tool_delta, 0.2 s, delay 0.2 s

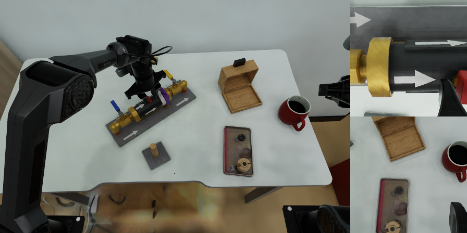R 305 362 248, -1 83 55, 100 4 -5, 12. L -112 623 425, 1 100 0, 80 -1 60, 30. Camera 728, -3 87 48, 100 3 0

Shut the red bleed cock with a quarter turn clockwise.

R500500500500500500499 L499497502500500500499
